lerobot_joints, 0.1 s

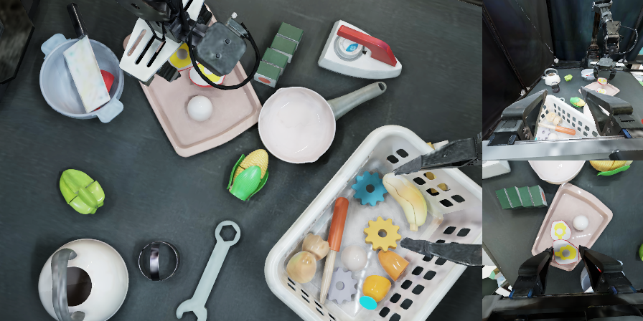R joints 9 -1 32 -3 46 27, -53 -122 80, 1 20 -98, 97 -26 -4, 48. L joints 8 -50 71 -33 -19 35, 83 179 251, 31 -95 -10, -95 -30 -8, 62. Camera 161 27 756, -14 -4 -99, -30 95 0
{"right_j1.pos": 8.7, "right_j2.pos": -0.6, "right_j3.pos": 32.2, "right_j4.pos": -3.3, "right_j5.pos": 45.9, "right_j6.pos": 27.2, "right_grip.pos": 77, "left_j1.pos": 8.2, "left_j2.pos": -49.5, "left_j3.pos": 71.2, "left_j4.pos": -32.9, "left_j5.pos": -19.4, "left_j6.pos": 35.0, "left_grip.pos": 99}

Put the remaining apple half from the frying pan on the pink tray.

{"right_j1.pos": 11.8, "right_j2.pos": -1.5, "right_j3.pos": 40.4, "right_j4.pos": -6.1, "right_j5.pos": 40.2, "right_j6.pos": 28.6, "right_grip.pos": 66, "left_j1.pos": 8.2, "left_j2.pos": -49.5, "left_j3.pos": 71.2, "left_j4.pos": -32.9, "left_j5.pos": -19.4, "left_j6.pos": 35.0, "left_grip.pos": 99}
